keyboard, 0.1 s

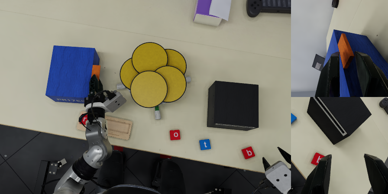R 336 696 11, -16 62 77, 67 -51 55, 43. L -151 757 240, -9 22 97, 29 94 -18, 20. Camera 846, 0 97 24, 100 0 0

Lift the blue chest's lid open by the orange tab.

L> a1 r2 x1
